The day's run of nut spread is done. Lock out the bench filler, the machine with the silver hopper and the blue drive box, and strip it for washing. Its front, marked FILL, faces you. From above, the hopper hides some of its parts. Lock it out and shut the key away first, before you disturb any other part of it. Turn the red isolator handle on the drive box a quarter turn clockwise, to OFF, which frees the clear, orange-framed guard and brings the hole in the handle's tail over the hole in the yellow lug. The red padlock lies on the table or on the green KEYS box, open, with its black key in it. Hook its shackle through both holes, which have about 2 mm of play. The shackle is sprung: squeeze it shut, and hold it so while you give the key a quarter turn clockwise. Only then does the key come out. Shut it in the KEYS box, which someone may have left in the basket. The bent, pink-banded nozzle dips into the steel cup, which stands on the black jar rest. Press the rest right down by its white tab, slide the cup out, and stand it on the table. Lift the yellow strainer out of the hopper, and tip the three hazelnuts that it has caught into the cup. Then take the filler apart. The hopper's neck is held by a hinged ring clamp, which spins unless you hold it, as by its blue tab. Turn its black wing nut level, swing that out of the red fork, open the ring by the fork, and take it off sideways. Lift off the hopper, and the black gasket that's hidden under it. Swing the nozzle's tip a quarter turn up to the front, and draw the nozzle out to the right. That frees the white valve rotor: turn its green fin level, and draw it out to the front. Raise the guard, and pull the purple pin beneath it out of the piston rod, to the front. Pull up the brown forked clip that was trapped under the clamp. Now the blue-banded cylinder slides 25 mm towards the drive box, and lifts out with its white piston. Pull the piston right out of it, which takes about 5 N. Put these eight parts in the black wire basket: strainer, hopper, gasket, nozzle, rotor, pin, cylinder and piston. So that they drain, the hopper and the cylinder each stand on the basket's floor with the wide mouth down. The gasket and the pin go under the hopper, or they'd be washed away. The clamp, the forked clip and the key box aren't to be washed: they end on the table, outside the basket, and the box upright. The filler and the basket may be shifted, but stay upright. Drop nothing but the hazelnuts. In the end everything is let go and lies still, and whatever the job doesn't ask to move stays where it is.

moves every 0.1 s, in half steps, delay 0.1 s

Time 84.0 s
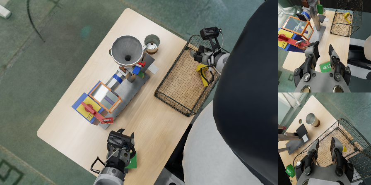C578 R561729345456571554590533530037e640635345 L493704260524554581595504469028e482626143

R478486496492492510500 L510480546501504497500
R470484489487492516500 L513482557498504497500e490540531
R464478491486490519500 L515472575501506497500e488548542
R479488495491494511500 L509482548
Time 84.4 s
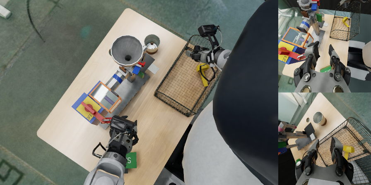C578 R555726343445570546584545531037e639630348 L496700271527554580594502467028e479632148

R478488496492494510500 L507484546501502497500
R469484490486492515500 L506486559499502496500
R464478491485490517500 L511476575502504496500
R478486496492492510500 L506486547
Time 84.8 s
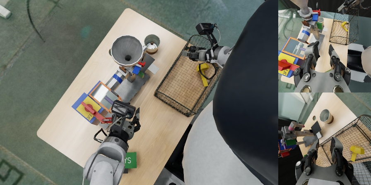C578 R550724341437568537577555531037e637626351 L498697282530553579594499465028e476638156

R478488496491492511500 L501490548503504498500
R468484493487492516500 L499496562502504496500
R464480493486492519500 L502492577504504495500
R478488496492494510500 L501494548
